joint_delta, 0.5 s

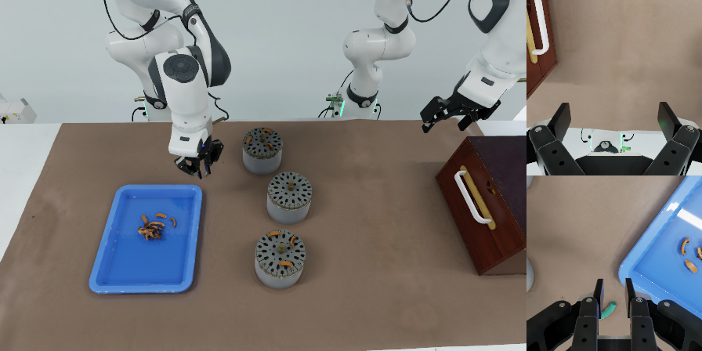R joints 12 -1 11 -124 1 123 -9, 488 -197 147, -1 0 -100, 53 -85 -1, 25. L joints -2 -1 -3 -94 -1 86 -4, 518 393 330, -14 0 -99, 4 -100 0, 88. Camera 1037 -77 865, -59 5 -80, 5 100 3

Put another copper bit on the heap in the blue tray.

R580421586470526457622499
